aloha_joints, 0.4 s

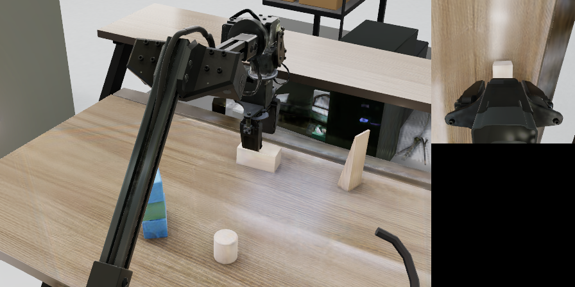R joints 11 46 -38 1 81 -86, 456 86 54, 0 0 -100, 99 10 0, 51. Camera -229 -254 502, 73 44 -52, 52 -85 0
[0.201, 0.797, -0.665, 0.016, 1.408, -1.503, 0.99]

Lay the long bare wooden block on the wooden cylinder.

[0.204, 0.798, -0.638, 0.012, 1.376, -1.504, 0.99]
